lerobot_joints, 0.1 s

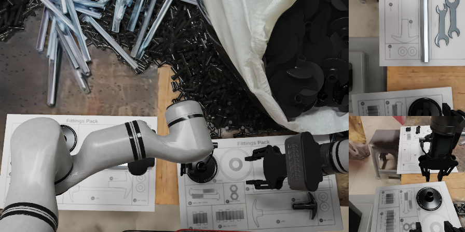R joints 27 73 -141 -89 -73 -45 101, 242 -122 109, -3 60 -80, 100 4 -1, 43. L joints -63 -114 136 73 124 83 -342, 269 21 73, 0 -2 -100, 100 -1 0, 27. Camera 134 45 1034, 24 0 -97, 2 -100 0
{"right_j1.pos": 26.7, "right_j2.pos": 73.1, "right_j3.pos": -141.2, "right_j4.pos": -89.0, "right_j5.pos": -73.0, "right_j6.pos": -45.3, "right_j7.pos": 101.1, "right_grip.pos": 70, "left_j1.pos": -63.4, "left_j2.pos": -114.2, "left_j3.pos": 135.6, "left_j4.pos": 72.6, "left_j5.pos": 124.1, "left_j6.pos": 83.2, "left_j7.pos": -341.8, "left_grip.pos": 43}

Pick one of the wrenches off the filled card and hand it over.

{"right_j1.pos": 32.5, "right_j2.pos": 76.1, "right_j3.pos": -142.3, "right_j4.pos": -87.8, "right_j5.pos": -74.9, "right_j6.pos": -44.4, "right_j7.pos": 107.0, "right_grip.pos": 72, "left_j1.pos": -57.9, "left_j2.pos": -109.5, "left_j3.pos": 137.0, "left_j4.pos": 75.6, "left_j5.pos": 124.0, "left_j6.pos": 81.9, "left_j7.pos": -338.6, "left_grip.pos": 43}
